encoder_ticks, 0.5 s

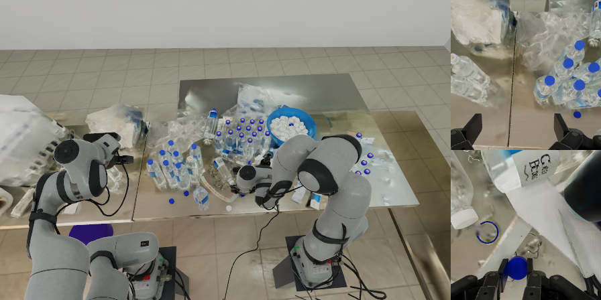R joints 26 15 11 -151 -48 169 88, 328 -100 19, 18 -1 -98, -8 -100 0, 27. L joints 4 -63 6 -160 3 124 7, 349 439 393, 45 0 -89, 0 -100 0, 90. Camera -200 24 1236, 56 -3 -83, -8 -100 -1
2339,2215,2171,334,1496,3966,3045,27,2089,1335,2117,226,2081,3457,2125,90

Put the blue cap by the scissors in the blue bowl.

2297,2179,2224,338,1605,3929,2942,0,2089,1335,2117,226,2081,3457,2125,90
